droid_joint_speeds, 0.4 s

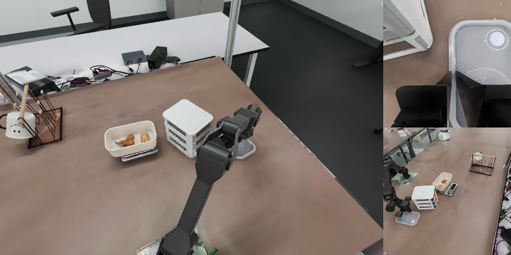R joints -54 133 101 -49 -23 -62, 333 -348 17, 40 10 -91, 18 -98 -3, 5. Camera -120 -1 736, 62 -26 -74, -39 -92 0

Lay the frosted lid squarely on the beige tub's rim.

[-0.02, -0.07, 0.09, -0.16, 0.00, -0.02, 1.00]
